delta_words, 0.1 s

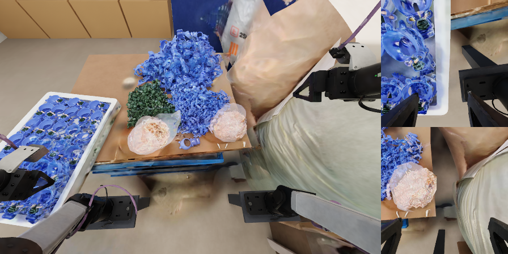R 348 246 239, -3 87 50, 100 2 3, 90. L -444 396 23, 0 100 8, 99 1 -12, 50. Camera 556, 1 88 47, 100 -1 0

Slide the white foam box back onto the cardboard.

L right 1 down 2 away 1 tipaway 0
